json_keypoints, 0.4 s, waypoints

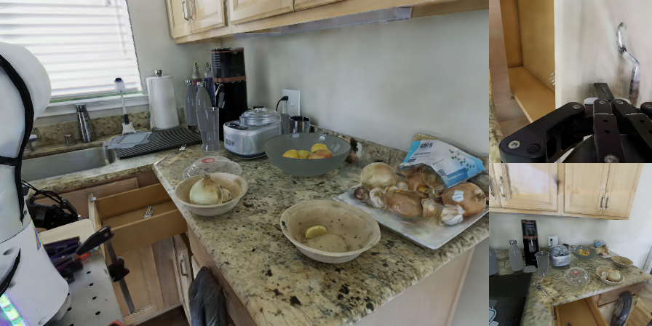R 110 502 -94, 88 -8 -47, -47 4 -88, 0. Camera 122 -482 412, 51 78 -37, 83 -56 -5
{"arm": {"points": [5.3, 512.3, -36.7, 115.3, 501.7, -84.7, 105.7, 502.5, -102.4]}}

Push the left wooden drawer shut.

{"arm": {"points": [62.4, 508.2, -38.0, 172.5, 498.6, -86.0, 163.1, 499.5, -103.6]}}
